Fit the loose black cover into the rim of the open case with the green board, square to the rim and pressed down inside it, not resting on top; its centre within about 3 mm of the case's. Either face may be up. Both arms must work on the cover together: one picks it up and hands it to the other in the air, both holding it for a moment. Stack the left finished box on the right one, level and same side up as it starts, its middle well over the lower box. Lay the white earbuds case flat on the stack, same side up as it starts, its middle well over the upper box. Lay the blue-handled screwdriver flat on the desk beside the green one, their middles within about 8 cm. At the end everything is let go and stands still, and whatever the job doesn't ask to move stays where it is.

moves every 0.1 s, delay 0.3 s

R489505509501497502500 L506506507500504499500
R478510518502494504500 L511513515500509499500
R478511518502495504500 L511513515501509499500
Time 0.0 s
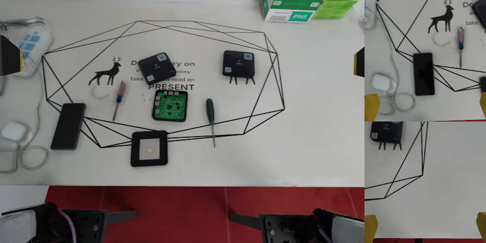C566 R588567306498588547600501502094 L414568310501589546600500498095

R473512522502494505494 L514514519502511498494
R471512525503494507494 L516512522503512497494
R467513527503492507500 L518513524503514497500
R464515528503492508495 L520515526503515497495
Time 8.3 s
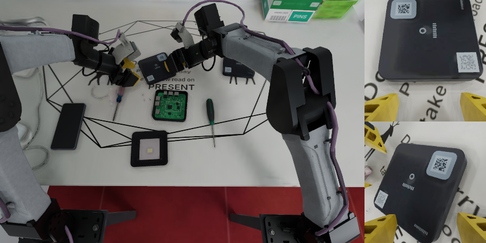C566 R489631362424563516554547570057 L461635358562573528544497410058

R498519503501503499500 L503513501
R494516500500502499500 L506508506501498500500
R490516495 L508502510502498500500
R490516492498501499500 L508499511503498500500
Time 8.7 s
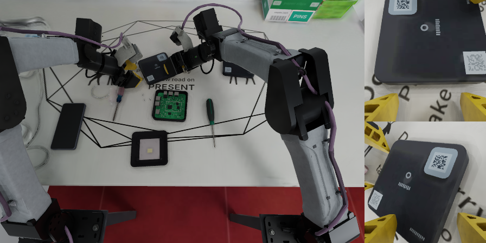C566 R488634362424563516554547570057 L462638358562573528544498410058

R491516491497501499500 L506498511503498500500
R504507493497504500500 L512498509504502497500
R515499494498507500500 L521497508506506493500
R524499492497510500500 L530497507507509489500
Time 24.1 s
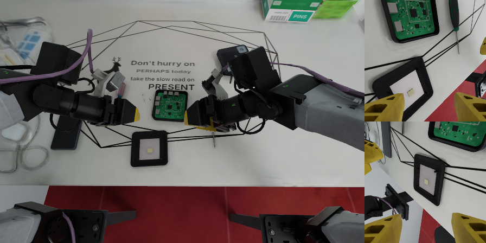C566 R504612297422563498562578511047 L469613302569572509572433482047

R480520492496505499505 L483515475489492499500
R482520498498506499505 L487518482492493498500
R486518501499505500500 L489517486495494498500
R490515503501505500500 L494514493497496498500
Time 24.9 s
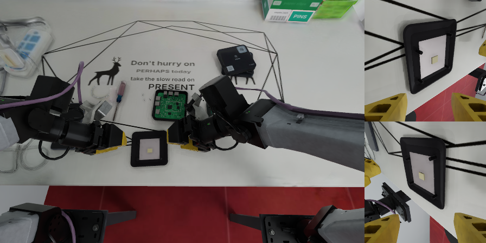C566 R494624289423564491564577499052 L460625288566575501575434506042

R498507504503503500500 L499507502
R498506504503503499500 L499504503
R499501507504502501500 L499498504
R500496509505502502500 L499492505502500498500
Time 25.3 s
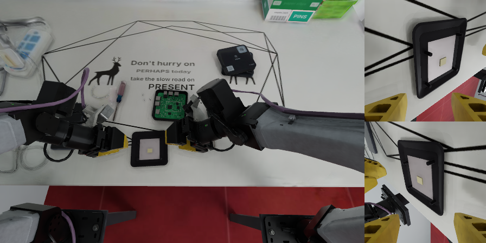C566 R492626289423563492563577498052 L459629288566575500575434508042

R501495509505502502500 L499492505
R501496507505501501500 L499492505
R501497506504501501500 L500491506503500498500
R501497506504501501500 L500491505503500498500
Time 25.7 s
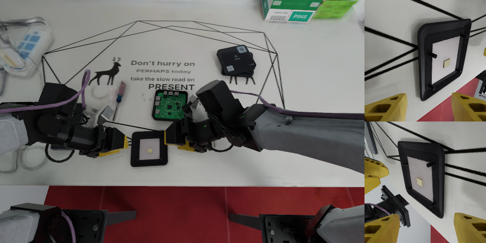C566 R492627289422563492563578499052 L459630288566575500575434508042

R501497506504501501500 L500491505503500498500
R501497506504501501500 L500491506503500498500
R501497506504501501500 L500491506503500498500
R501497506504501501500 L500491506502500498500
R501497506504501501500 L500491505502500498500
R501497505503501501500 L500491505502500498500
R501498503 L500491505502500498500
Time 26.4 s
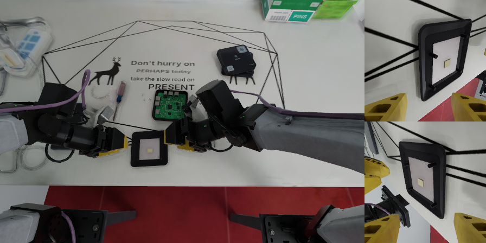C566 R491627289422562493562578500052 L459631288566575500575434508042

R501498502 L500492505503500498500
R501499501 L500491506503500498500
R501499501 L500492506503499498500
R501499501 L500492506503499498500
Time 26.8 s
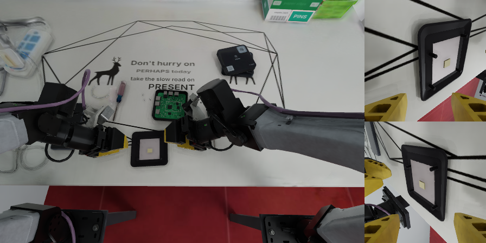C566 R491626290421562494562579501052 L459630288566575500575434508042

R501498501 L500492505503499498500
R501498501 L500492505
R501498501 L500492504
R501498501 L500492504
R501498501 L500492504
R501498502 L500492504
R500498501 L500492504
R500497501 L500492504
R500497501 L500493504
R500497501 L501495504
R500497500 L501496503
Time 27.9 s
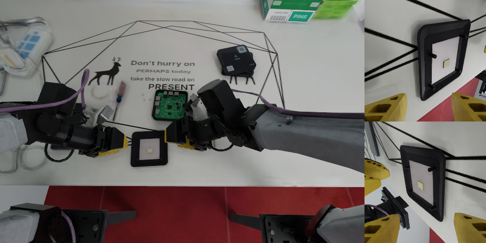C566 R492627291422562494562578501052 L459630288566575500575434508042

R500497501 L501496503
R491501498500500500500 L505502500499501499500
R483505495498499500500 L510507498498501499500
R483512494 L511514497497501500500
R485519494497500499500 L510521496496501501500
R490519498497501499500 L506522496496500501500
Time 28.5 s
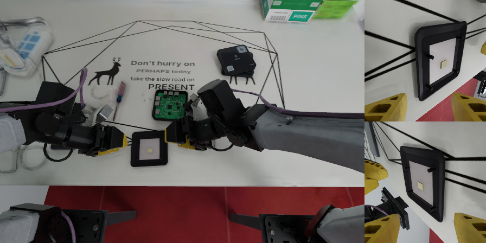C566 R491627291422562495562578501052 L459629288567574501574433508042

R493517499 L504521497
R493515498 L504517499
R493515496 L504515499
R491513497 L505514499500500502500
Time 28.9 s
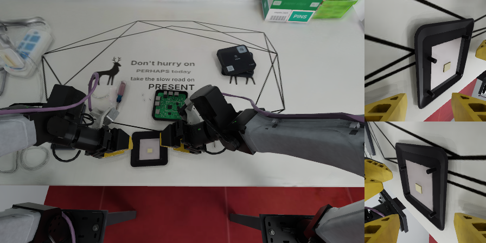C566 R488631289422562494562578501052 L462633288567574498574433509042

R491512498 L505513498
R490510500498501499500 L507512498
R489509500 L507512498
R489510499498501498500 L508511498499499503500
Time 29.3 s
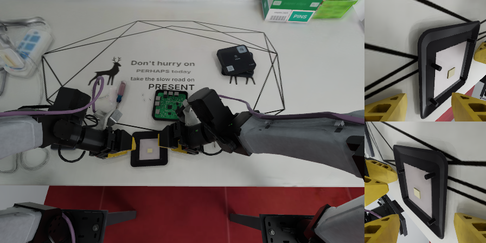C566 R486632289421561494561579501052 L464636288567574498574433509042

R491510498497501497500 L507511497498499503500
R493510498497501497500 L506512497498498504500
R495510498497500497500 L506511498498498504500
R496510498497500497500 L506499500500499502500
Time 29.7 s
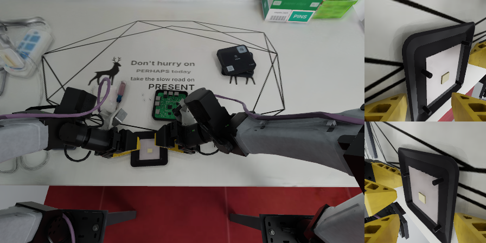C566 R484632290420560495560580502052 L467636289568573499573432507041

R496510498497500497500 L506487501502499499500
R497510497497500497500 L505482502503499497500
R497510497497500497500 L506478503503499495500
R497510497497500497500 L509478504503500493493
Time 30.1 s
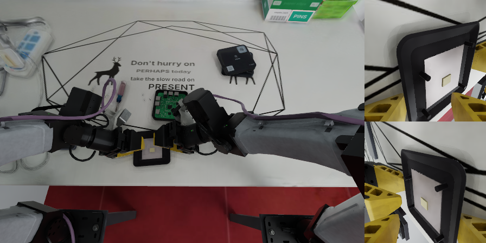C566 R483632290420560496560580502052 L470636289568573499573432508041

R497510497497500497500 L512479505503501491493
R497510497496500497500 L511482503502500489490
R498510497496500497500 L510485501501500487493
R501510496496500497500 L509493500499500486488
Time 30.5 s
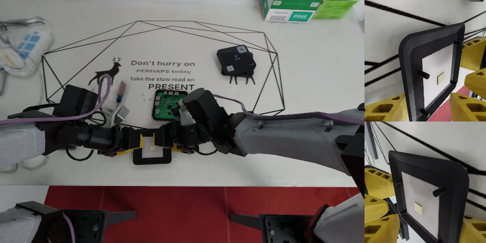C566 R483632290420560496560580502052 L471631289571570502570429508037

R502510495496500497500 L509502497497500486491
R503510495496500497500 L506505497497500490475
R503510495496500497500 L505505498498500493479
R502510495496500497500 L503504500500500497486
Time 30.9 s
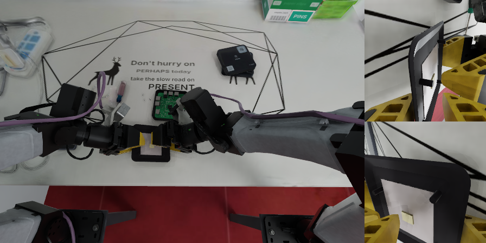C566 R482632291420560495560580503052 L473627289578562502562422508023

R503510495497500497500 L501507500500500500488
R503510495497500497500 L501507500500500501488
R502510495497500497500 L501507500500500501488
R511498496497501501500 L503503501500501498490
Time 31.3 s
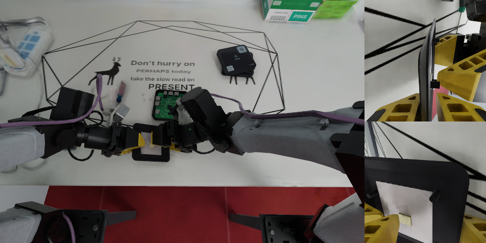C566 R482632291420560496560580502052 L474627289583556501555417510013

R520485497497501506500 L504499502500501494490
R526476497497501510500 L505496503501501492490
R535465500498501514500 L511488507501502490490
R537454506501500519500 L518478511503503486490
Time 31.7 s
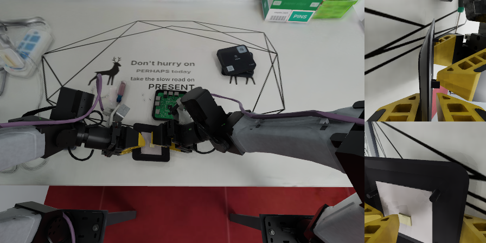C566 R483632291420559495559581502052 L475626289584554500554416510013

R536450508502499521505 L523474513503503484490
R533452507503498521505 L526470517503503484490
R524460502503496518500 L524472516504503486490
R526461501503496518500 L526469518504503485490
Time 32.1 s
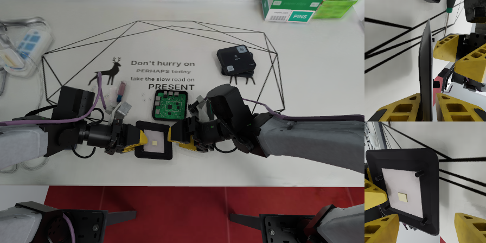C566 R495626292414551498551586496053 L477624291588547500547412510012

R529459503502496519500 L529467519503503484490
R533456505503497521500 L532464520503503482490
R533454505503497522500 L533461521504503481490
R528463501501496521505 L529461520505502481490
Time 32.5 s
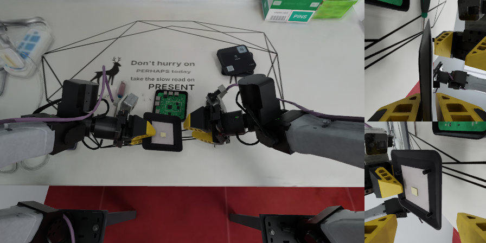C566 R505616296407538501538592494057 L484617294593536499536407509012

R522471499499496519505 L525462518505502482490
R515478497499495516500 L519467514506502485490
R510479496500496515500 L514471510505502485490
R508479496501496515500 L510476506505502486490
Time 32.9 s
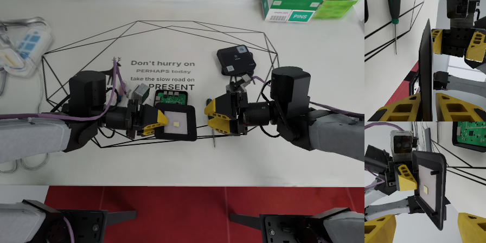C566 R515607301402521505520598493060 L492610299598522497522403511012

R508478496502497514500 L508481503504501487490
R506479497504498511500 L506484500505501490490
R504478497507498507500 L503485499506500493490
R503480498509498504500 L501486500507499495490
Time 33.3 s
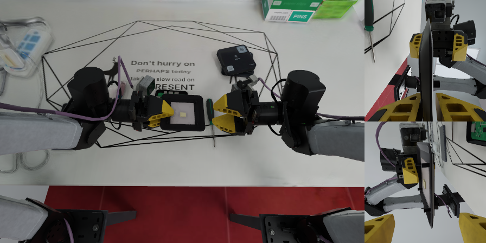C566 R519604302400507504507599488061 L496605303599510496510401512012

R504484499508499502500 L500489502507498496490
R504486501508499501500 L499489503507498497490
R504487502508499501500 L499489504507498497490
R503487501507499501500 L500490503507498498490
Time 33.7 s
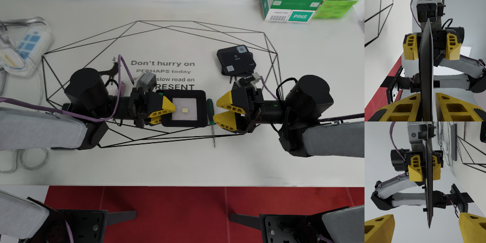C566 R519600302400501503500599490061 L497602303600504496504401510012

R502488500506499501500 L500490502507498498490
R502489499505499501500 L500490502507498498490
R502489499505499501500 L500491502506498498490
R502489499505499501500 L500492503506498498490
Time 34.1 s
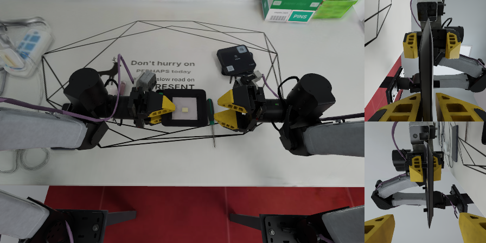C566 R520600303400500504500600492061 L497601303600503496504401509012

R502489499506499501500 L500492503506498498490
R502489499506499501500 L500492503506498498490
R502490500505499501500 L500492503506498498490
R502492500504500501500 L500492503506498498490
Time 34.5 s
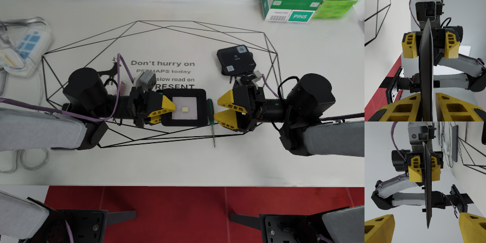C566 R520600303400500504500600492061 L497601303600503496504400509012

R502492501504500501500 L500492503506498498490
R502492500504500501500 L500493503505498498490
R501493500504500501500 L500495502504499498490
R501493500504500501500 L500497502
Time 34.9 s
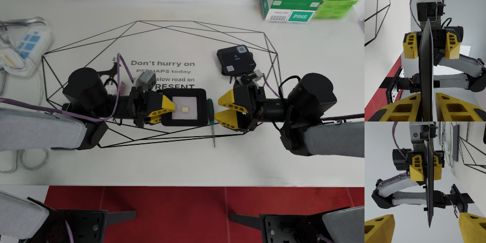C566 R520599302400500503500600493061 L497600303600503496503400508012

R502493500504500500500
R502494500503500500500
R501494500503500500500 L500501502
R501494501 L500502502
